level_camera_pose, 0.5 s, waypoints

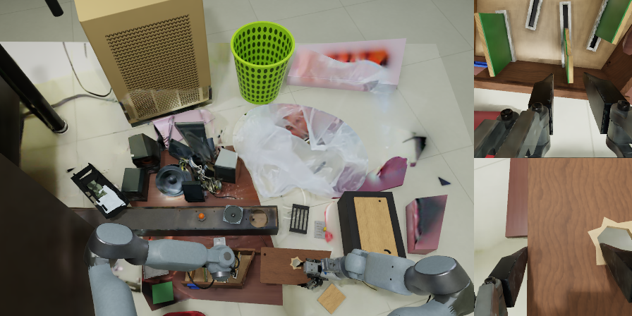R 222 1409 240, -57 82 2, 5 0 100, 69. L -74 1407 243, -1 100 1, 99 1 10, 26. Camera 1528, -1 88 48, 100 2 0
R555852310443582502505500600069 L481852311499600501599501510026

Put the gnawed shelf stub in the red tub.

R555852310443582502505501600050 L482861312500600500599500513026
